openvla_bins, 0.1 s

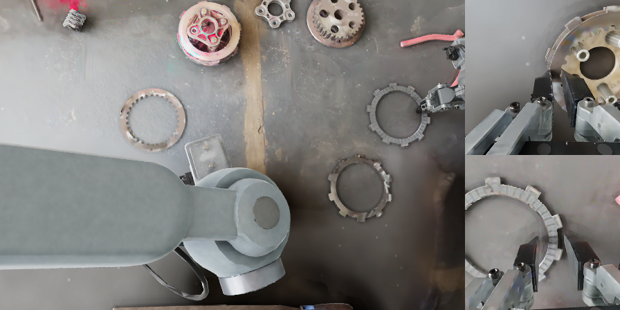R 353 -83 740, -10 13 99, 98 -13 12, 25. L -27 97 654, -10 13 99, 95 -30 14, 11. Camera 699, 10 -13 -99

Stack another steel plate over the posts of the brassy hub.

128 128 128 128 128 128 64 127 128 129 128 128 128 0
